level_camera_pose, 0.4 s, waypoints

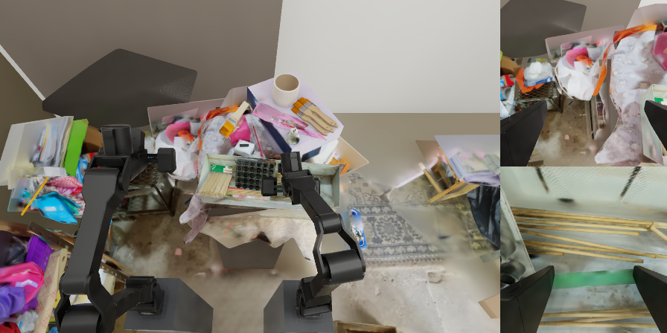R 143 890 446, 3 89 46, 100 -2 -2, 68. L -275 674 439, 0 68 73, 100 1 -1, 86. Camera 864, 1 86 51, 100 -1 0
R536722362503589546600498498068 L431668360500568573600501499086

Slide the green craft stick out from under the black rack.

R537723360500592540600498506070
